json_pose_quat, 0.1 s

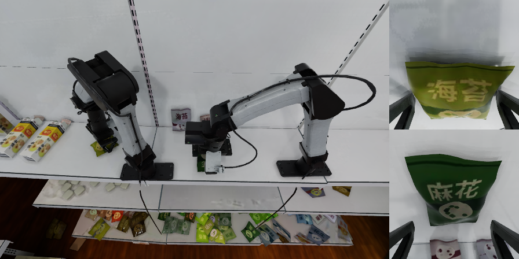R 58 67 42, 29 3 -96, -3 100 2, 97. L 135 518 14, -11 15 -98, -73 -68 -2, 98. Camera -334 150 617, 67 -4 -74, -3 -100 2
{"right": {"position": [0.058, 0.067, 0.042], "rotation": [0.148, -0.012, 0.989, 0.012], "gripper": 0.097}, "left": {"position": [0.135, 0.518, 0.014], "rotation": [0.047, -0.914, 0.395, 0.080], "gripper": 0.098}}

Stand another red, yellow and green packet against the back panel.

{"right": {"position": [0.047, 0.063, 0.045], "rotation": [0.134, -0.011, 0.991, 0.018], "gripper": 0.098}, "left": {"position": [0.133, 0.516, 0.012], "rotation": [0.043, -0.913, 0.396, 0.083]}}
